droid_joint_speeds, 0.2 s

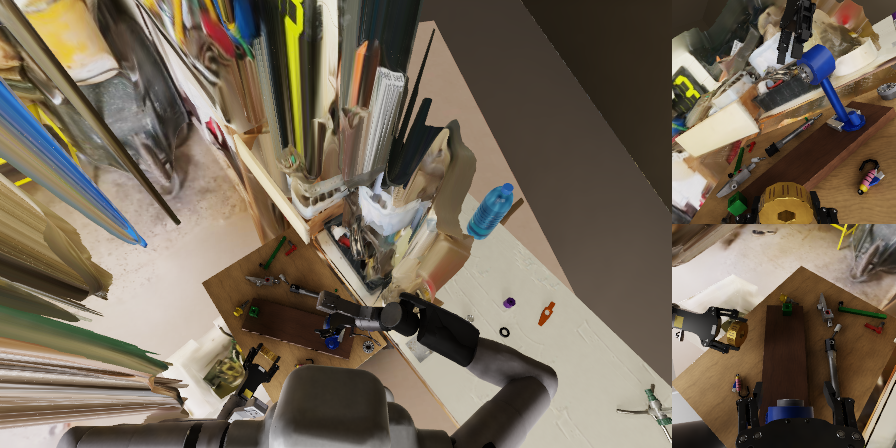R joints 46 47 -64 -125 51 52 14, 313 51 141, 16 69 -70, 98 -21 1, 70. L joints 11 70 79 -106 7 -21 63, 229 212 13, 90 -38 -19, -42 -74 -53, 58. Camera 37 12 1202, 47 2 -88, 5 -100 1

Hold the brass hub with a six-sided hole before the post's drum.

[0.00, 0.00, 0.00, 0.00, 0.00, 0.00, 0.00, 0.01, -0.19, 0.01, -0.07, 0.23, 0.53, -0.12, -0.10, 0.76]
